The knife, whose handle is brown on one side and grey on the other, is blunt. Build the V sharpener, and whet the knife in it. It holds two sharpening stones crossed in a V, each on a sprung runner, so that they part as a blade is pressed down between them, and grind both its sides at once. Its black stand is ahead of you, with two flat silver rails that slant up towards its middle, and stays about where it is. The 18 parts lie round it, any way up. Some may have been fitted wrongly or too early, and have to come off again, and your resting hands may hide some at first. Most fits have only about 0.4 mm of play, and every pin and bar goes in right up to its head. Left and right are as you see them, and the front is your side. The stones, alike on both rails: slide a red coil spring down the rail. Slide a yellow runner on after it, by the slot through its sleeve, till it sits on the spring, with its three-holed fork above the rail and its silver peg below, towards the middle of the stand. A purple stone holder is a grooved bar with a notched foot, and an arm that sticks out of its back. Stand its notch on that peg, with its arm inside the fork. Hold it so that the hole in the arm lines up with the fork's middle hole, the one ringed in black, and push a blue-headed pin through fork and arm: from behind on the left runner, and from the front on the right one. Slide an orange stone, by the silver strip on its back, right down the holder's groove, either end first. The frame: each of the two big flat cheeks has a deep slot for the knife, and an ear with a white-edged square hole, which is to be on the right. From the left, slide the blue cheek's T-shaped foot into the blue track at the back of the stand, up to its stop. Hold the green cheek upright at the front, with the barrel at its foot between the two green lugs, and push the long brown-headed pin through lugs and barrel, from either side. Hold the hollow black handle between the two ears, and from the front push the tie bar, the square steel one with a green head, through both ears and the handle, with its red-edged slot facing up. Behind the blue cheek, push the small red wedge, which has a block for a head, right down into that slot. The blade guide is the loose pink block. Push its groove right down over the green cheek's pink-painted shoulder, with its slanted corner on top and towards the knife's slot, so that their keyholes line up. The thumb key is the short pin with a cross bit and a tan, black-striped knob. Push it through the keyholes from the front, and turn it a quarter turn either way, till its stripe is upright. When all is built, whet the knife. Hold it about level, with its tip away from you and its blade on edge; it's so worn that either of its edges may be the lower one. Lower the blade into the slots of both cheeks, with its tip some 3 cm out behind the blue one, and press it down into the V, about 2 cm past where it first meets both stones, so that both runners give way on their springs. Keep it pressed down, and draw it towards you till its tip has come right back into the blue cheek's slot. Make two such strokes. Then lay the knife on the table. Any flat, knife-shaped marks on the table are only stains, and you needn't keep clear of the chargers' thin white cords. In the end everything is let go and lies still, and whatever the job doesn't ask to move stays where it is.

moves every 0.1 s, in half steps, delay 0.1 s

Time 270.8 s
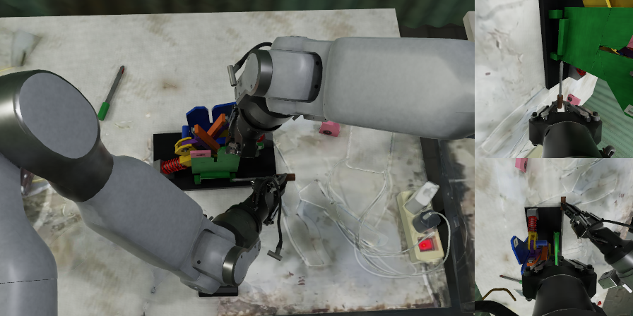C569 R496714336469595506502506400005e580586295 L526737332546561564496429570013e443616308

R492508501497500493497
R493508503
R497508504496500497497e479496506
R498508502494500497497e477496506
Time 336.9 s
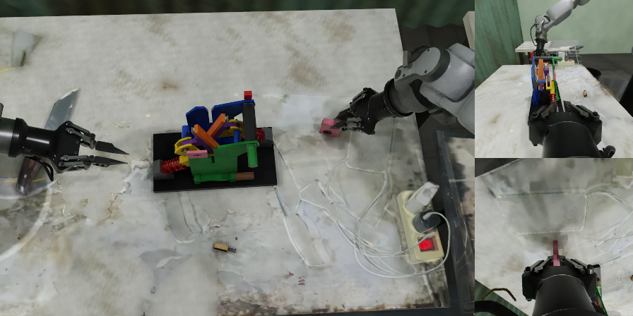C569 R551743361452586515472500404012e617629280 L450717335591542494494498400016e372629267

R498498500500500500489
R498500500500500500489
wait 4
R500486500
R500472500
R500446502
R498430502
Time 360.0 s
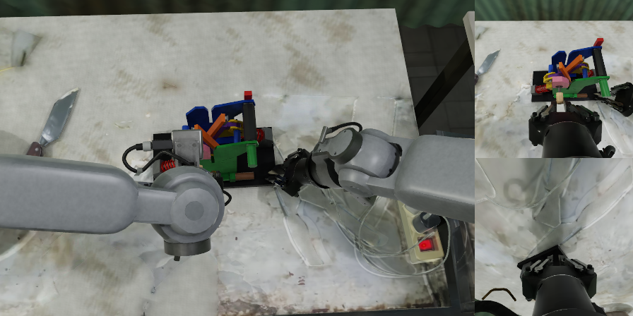C569 R517749335455586525452500412013e615628283 L483717325500590544600499503016e401614294

R505506497 L499500504
R505506497 L499500504
R505506497 L499500504
R505506497 L499498504
R505506497 L499498504
R505506497
R505506497
R505506497
R505506497
R505506497
R505506497
R505506497 L500498502504498501490
R505506497 L500498500506498501490
R505506497 L500498500508500501490
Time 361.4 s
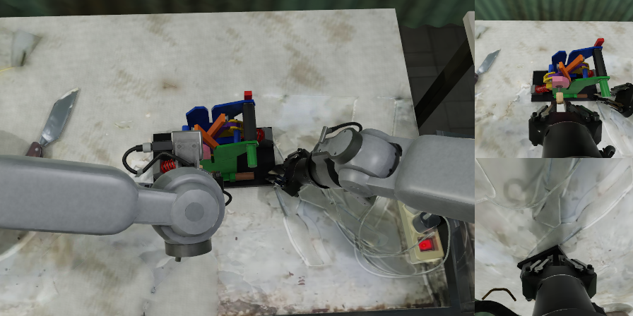C569 R517749335455586525452501412013e615628283 L483717325499589545600499504016e401615294

R505506497 L500498498508500501490
R505506497 L500498498506500501490
R505506497
R505506497 L500500500
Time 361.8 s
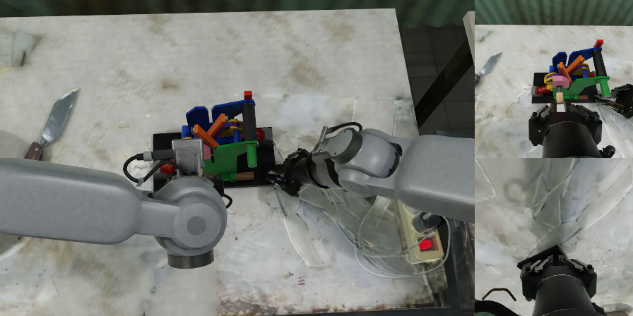C569 R517749335455586525452501412013e615628283 L483717326498587549600499504016e402615295

R505506497
R505506497 L500498502
R505506497
R505506497 L501498504
R505506497 L501498504
R505506497 L501498506
R505506497 L501498504
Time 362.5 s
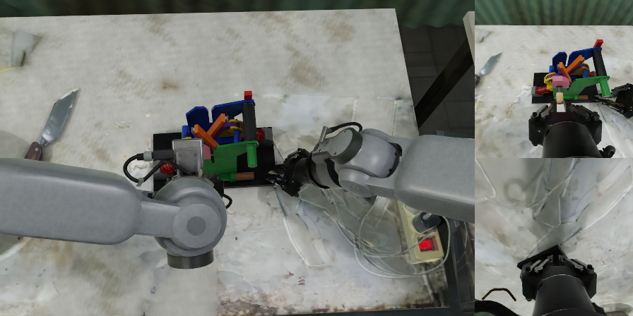C569 R517749335455586525452501412013e615628283 L483717326498587549600500504016e402615295

R505506497 L501498504e506490501
R505506497 L501498504e506490501
R505506497 L501498506
R505506497 L501498506
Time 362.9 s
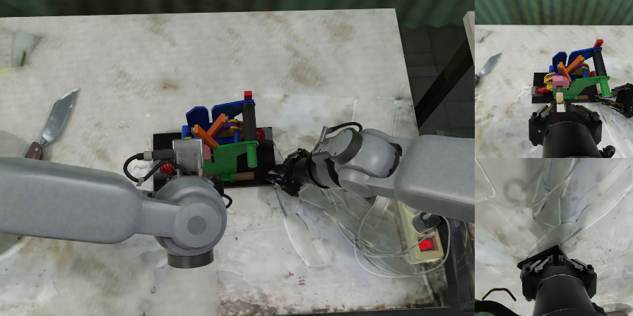C569 R517749335455586525452501412013e615628283 L483717326498587549600500504016e402614295

R505506497 L501498504
R505506497 L501498504
R505506497 L501498506
R505506497 L501498506
R505506497 L501498504
R505506497 L501498504
R505506497 L501498506
R505506497 L501498506
R505506497 L501496504
R505506497 L502496502504500501490
R505506497 L502496502
R505506497 L500496502
R505506497 L502494502
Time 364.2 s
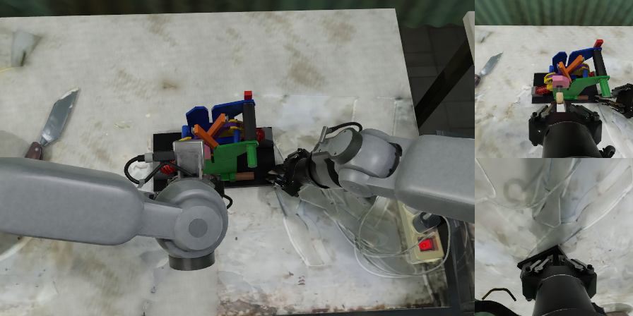C569 R517749335455586525452501412013e615628283 L483717326498587549600500504016e403614295

R505506497 L502494502
R505506497 L501494504
R505506497 L501494504
R505506497 L501494506
R505506497 L501494506
R505506497 L501494506
R505506497 L501494506
R505506497 L501494506
R505506497 L501496506
R505506497 L501496506
R505506497 L501496506
R505506497 L501496506
R505506497 L501496506
R505506497 L501496506
R505506497 L501496506
R505506497 L501496506
R505506497 L501496506
R505506497 L501496506
R505506497 L502496500
R505506497 L501496496500498498490
R505506497 L501494496
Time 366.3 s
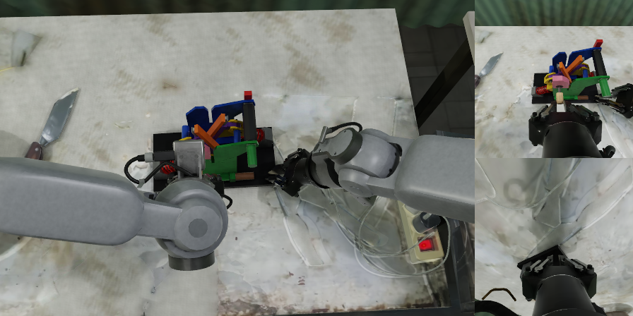C569 R517749335455586525452501412013e615628283 L483717326498587550600500504016e403614295

R505506497 L503494496
R505506497 L501498494
R505506497 L499502492
R505506497 L501502492
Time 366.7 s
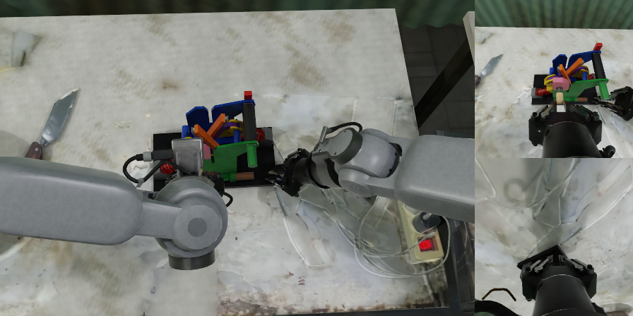C569 R517749335455586525452501412013e615628283 L483716326498586550600499505016e403613295

R505506497 L502504490
R505506497 L502504490
R505506497 L500504490
R505506497 L500504490
R505506497 L502504490
R505506497 L502504490
R505506497 L500504490
R505506497 L500504490
R505506497 L502504490
R505506497 L502504490
R505506497 L499504492500500502490
R505506497 L501504496502500502490
R505506497 L500504498
R505506497 L500504500502500502490
R505506497
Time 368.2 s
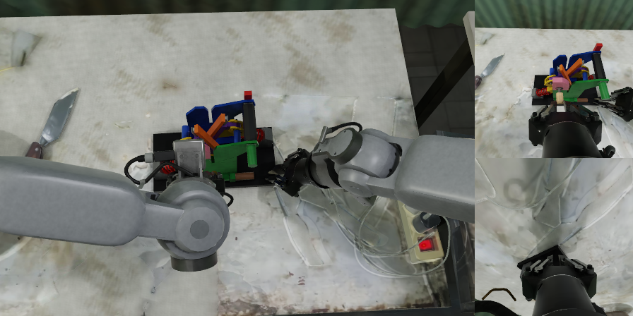C569 R517749335455586525452501412013e615628283 L483716327497586551600500506016e404613296

R505506497 L500504500
R505506497 L500502502
R505506497 Le504488499
R505506497 L499502504e504488499
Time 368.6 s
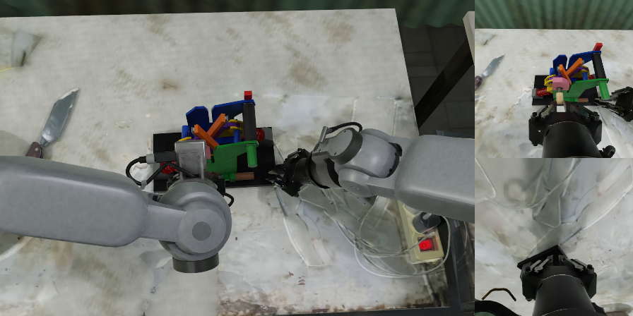C569 R517749335455586525452501412013e615628283 L483716327497586552600500506016e404613296

R505506497 L499500504
R505506497
R505506497
R505506497
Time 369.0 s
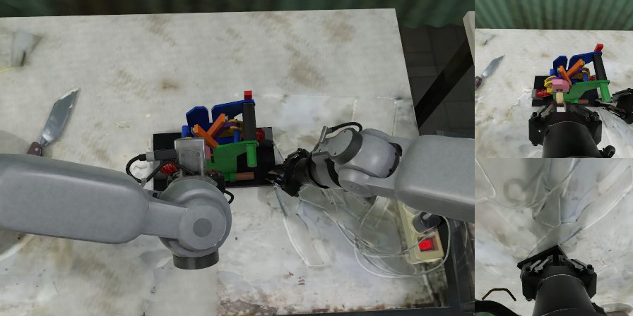C569 R517749335455586525452501412013e615628283 L483716328497585552600500506016e405612296

R505506497
R505506497
R505506497
R505506497
R505506497
R505506497
R505506497
R505506497
R505506497
R505506497
R505506497 L500500502
R505506497 L499498504
R505506497 L499498508502500500490
R505506497 L500498510
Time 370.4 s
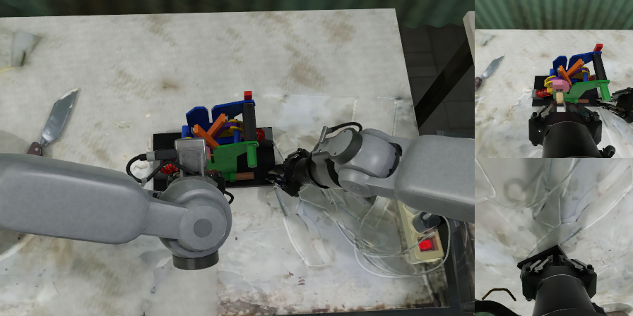C569 R517749335455586525452501412013e615628283 L483716328497586552600501505016e405612296

R505506497 L500498512
R505506497 L500498514
R505506497 L500498514
R505506497 L500498512
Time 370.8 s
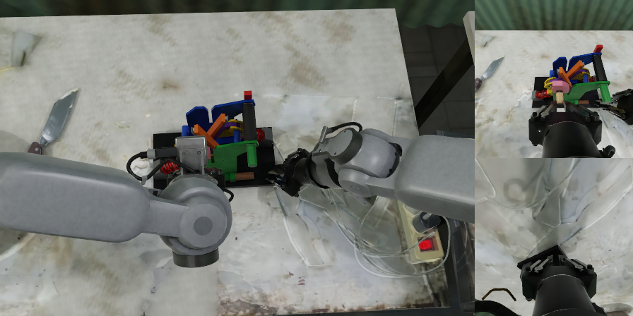C569 R517749335455586525452501412013e615628283 L483716329496585552600501505016e405612296

R505506497 L500498510
R505506497 L501498508
R505506497 L499498506
R505506497 L499498506
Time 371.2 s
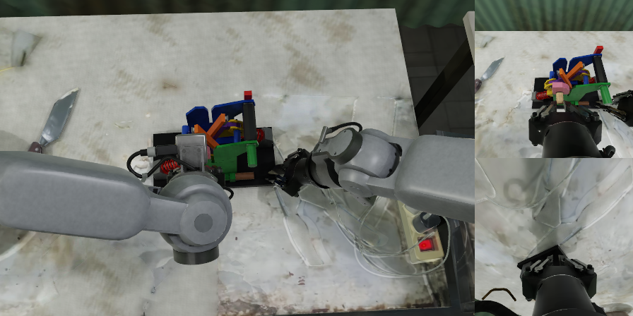C569 R517749335455586525452501412013e615628283 L483716330496585552600501505016e405612296

R505506497 L501498506
R505506497 L501498506
R505506497 L499498506
R505506497 L499500504
R505506497 L501500504
R505506497 L499498504
R505506497 L499498504
R505506497 L499498504
R505506497 L499498504
R505506497 L499498506504498501490
R505506497 L499498506
R505506497 L501498506
R505506497 L501498506504500501490
R505506497 L501500506
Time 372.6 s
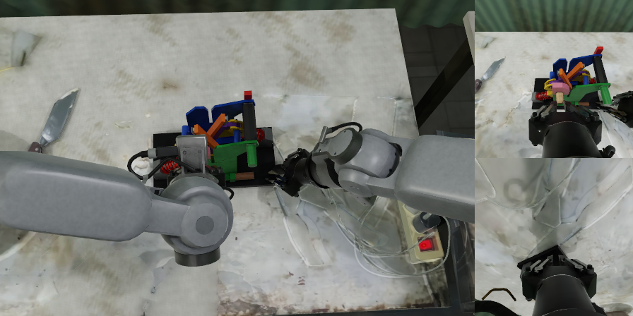C569 R517749335455586525452501412013e615628283 L483716330496585553600501506016e406612296

R505506497 L499500506
R505506497 L499500506
R505506497 L499500506
R505506497 L499500506
R505506497 L499498506
R505506497 L499498506
R505506497 L499500506
R505506497 L499500506
R505506497 L499498506
R505506497 L499498506
R505506497 L499500506
R505506497 L499500506
R505506497 L499498506
R505506497 L499498506
R505506497 L501500504502500490490
R505506497 L504500503503502484490
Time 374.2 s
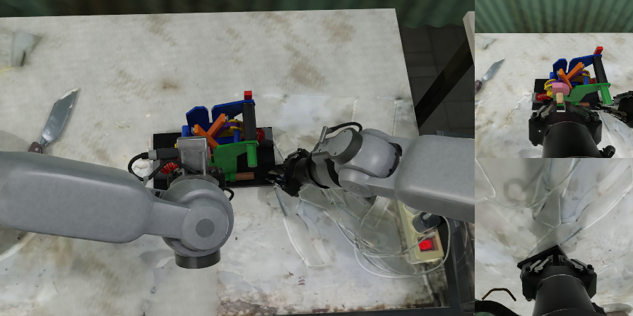C569 R517749335455586525452501412013e615628283 L483716330497584554600500506016e405612296

R505506497 L504498503502502476490
R505506497 L506498503503500472490
R505506497 L502498502503498472490
R505506497 L502498502503500470490
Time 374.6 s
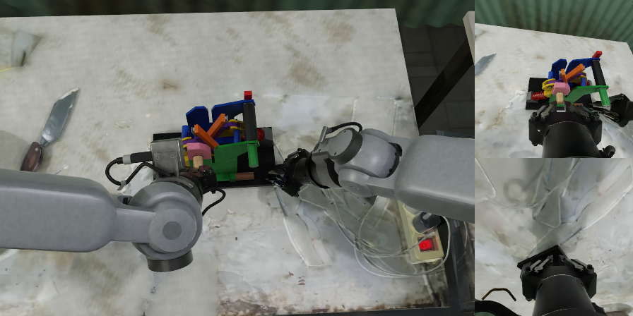C569 R517749335455586525452501412013e615628283 L483716330511583555599484505016e394615289

R505506497 L502498502501500470490
R505506497 L502498502501498470490
R505506497 L502498502503498470490
R505506497 L502498502503500472490
